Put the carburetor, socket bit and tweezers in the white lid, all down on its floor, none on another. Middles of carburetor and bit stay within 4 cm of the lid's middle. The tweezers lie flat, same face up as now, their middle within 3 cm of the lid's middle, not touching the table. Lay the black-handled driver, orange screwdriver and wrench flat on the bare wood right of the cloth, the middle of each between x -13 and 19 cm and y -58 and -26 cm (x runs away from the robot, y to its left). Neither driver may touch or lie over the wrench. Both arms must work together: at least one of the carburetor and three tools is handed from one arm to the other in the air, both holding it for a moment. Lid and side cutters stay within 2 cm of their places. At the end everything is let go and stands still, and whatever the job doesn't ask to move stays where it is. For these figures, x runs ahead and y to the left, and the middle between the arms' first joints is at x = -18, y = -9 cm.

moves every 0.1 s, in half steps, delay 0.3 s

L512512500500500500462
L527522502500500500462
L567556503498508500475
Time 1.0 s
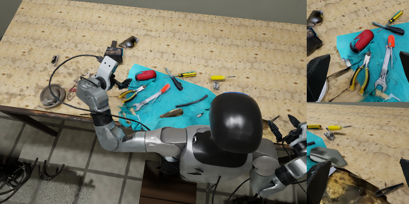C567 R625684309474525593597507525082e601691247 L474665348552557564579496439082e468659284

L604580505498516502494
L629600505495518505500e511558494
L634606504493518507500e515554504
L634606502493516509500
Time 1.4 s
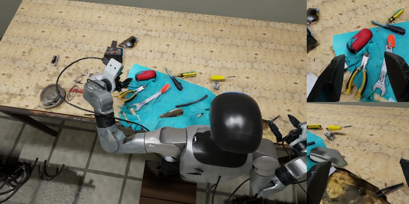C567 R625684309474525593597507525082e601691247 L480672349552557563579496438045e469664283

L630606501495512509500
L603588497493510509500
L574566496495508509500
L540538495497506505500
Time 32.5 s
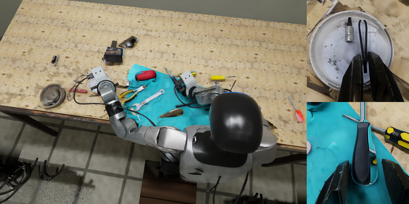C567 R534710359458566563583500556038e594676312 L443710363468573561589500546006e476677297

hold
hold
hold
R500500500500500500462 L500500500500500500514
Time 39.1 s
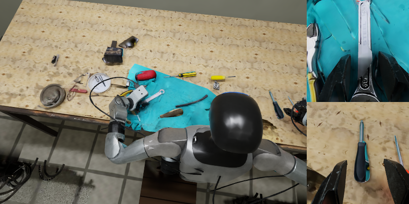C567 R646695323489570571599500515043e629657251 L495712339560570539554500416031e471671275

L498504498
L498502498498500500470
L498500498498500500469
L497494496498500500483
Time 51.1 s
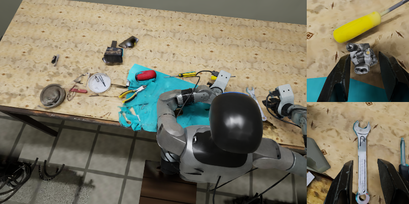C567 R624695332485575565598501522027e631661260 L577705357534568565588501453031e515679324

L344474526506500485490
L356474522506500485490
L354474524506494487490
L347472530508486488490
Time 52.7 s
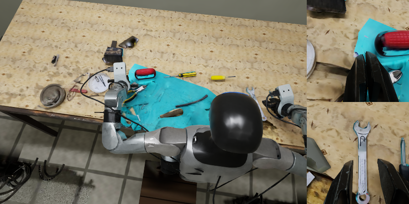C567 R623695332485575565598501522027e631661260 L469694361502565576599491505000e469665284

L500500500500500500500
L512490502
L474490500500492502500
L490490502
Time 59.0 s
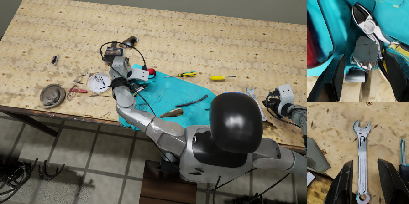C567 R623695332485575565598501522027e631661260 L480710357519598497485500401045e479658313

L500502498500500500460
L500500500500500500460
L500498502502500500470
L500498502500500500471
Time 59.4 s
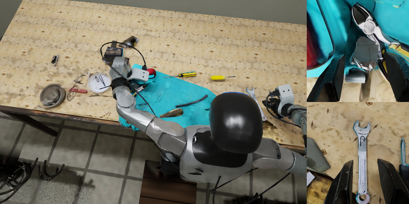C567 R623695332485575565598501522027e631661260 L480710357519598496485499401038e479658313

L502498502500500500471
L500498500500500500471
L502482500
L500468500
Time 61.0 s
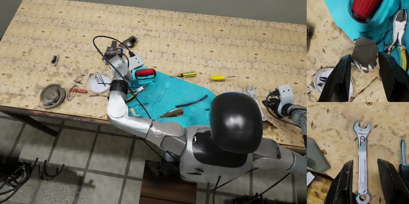C567 R623695332485575565598501522027e631661260 L474694362507595529559520421030e474648303

L431490511520416497490
L430494504517416495490
L426494494517418493490
L425496488516418489490
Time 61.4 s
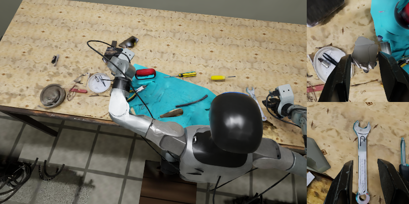C567 R623695332485575565598501522027e631661260 L465693366490591539588527461030e475650306

L423500478518418489490
L429508475520418487490
L429510473522420486490e503506504
L434510479524422486490e500500502
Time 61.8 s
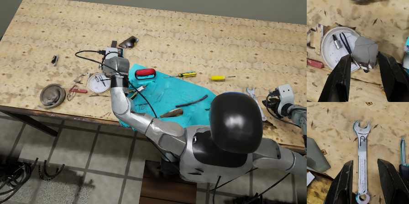C567 R623695332485575565598501522027e631661260 L452693365473588539596525510030e477653310

L440520484526424488490
L448530490529426489490
L464528500527442489490
L472516505521458494490
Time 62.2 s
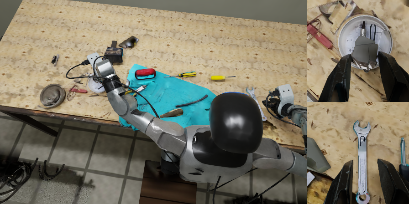C567 R623695332485575565598501522027e631661260 L440695360461586532581515557030e478655312

L483504505512478500490
L489498506507490503490
L493492505
L495492505
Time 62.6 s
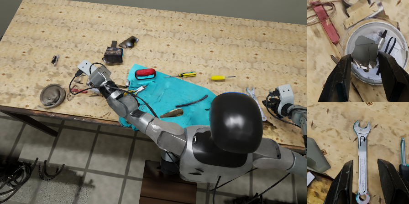C567 R623695332485575565598501522027e631661260 L434702358456585528557502582030e478658312

L497490505
L497490507
L497492507
L499496504
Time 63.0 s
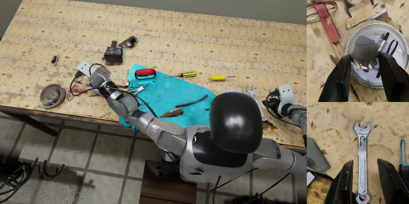C567 R623695332485575565598501522027e631661260 L434702358456585528555501583030e478659312

hold
hold
hold
L500504498
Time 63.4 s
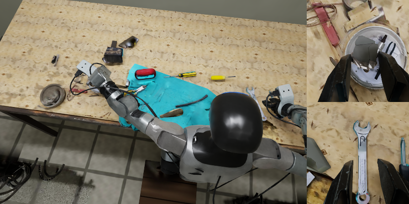C567 R623695332485575565598501522027e631661260 L434701359455584529556501583030e478659312

L500510498
L500520500
L502526502
L502524502
L503516504
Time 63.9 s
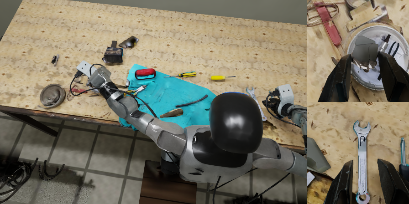C567 R623695332485575565598501522027e631661260 L433702358454584528556503583030e478660311

L503506506
hold
hold
hold
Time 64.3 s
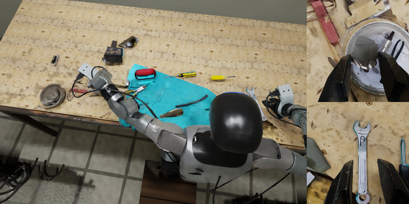C567 R623695332485575565598501522027e631661260 L433706359454584528556502583030e478662311

hold
L500500500500500498516
L500500500500500500516
L499502496498500500514
L497502494
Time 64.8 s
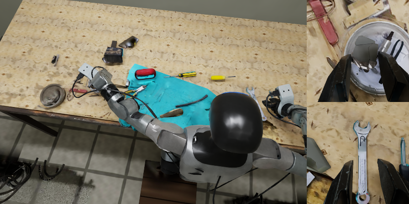C567 R623695332485575565598501522027e631661260 L434706359455584529556501583031e478663311

hold
hold
hold
L500478500
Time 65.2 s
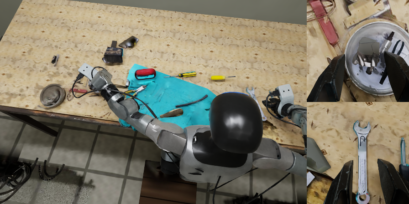C567 R623695332485575565598501522027e631661260 L433706359454584529556502583045e478662311

L500454502
L499444496
L494448489
L494472489
L496494488
L496506490
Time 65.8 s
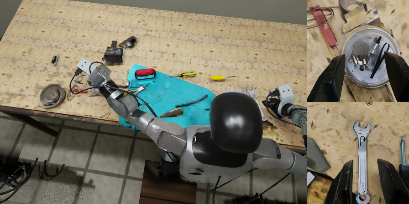C567 R623695332485575565598501522027e631661260 L434698361456584532556499583045e478658312

L497502494
L495500497
L497500496
L497500496
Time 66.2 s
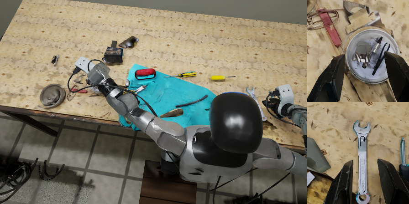C567 R623695332485575565598501522027e631661260 L434695359455584530556501583045e478655312

hold
hold
hold
hold
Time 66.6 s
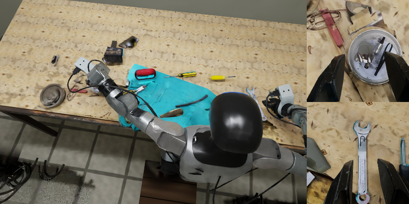C567 R623695332485575565598501522027e631661260 L433695359454584529556502583045e478655312

hold
hold
hold
hold
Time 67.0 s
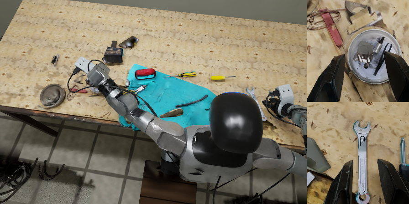C567 R623695332485575565598501522027e631661260 L433695359454584529556502583045e478655312

hold
hold
hold
hold
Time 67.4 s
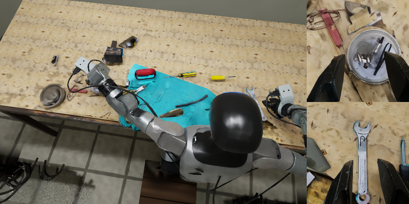C567 R623695332485575565598501522027e631661260 L433695359455584529556502583045e478655312

hold
hold
hold
hold
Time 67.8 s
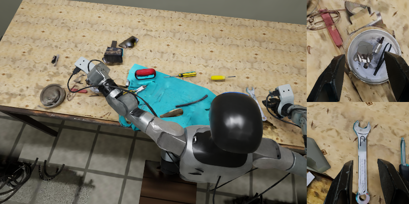C567 R623695332485575565598501522027e631661260 L433695359454584529556502583045e478655312

done
